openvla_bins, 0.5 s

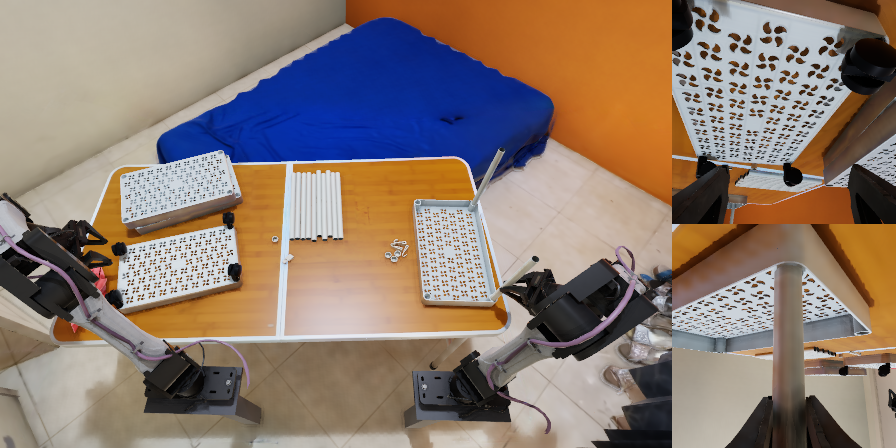R 411 152 883, -61 -5 79, -60 68 -42, 15. L -572 68 908, 44 26 86, -47 -75 47, 61. Camera 947, -1 -53 -85

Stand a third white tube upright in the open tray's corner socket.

135 132 123 125 129 127 107 128 128 128 128 128 128 175
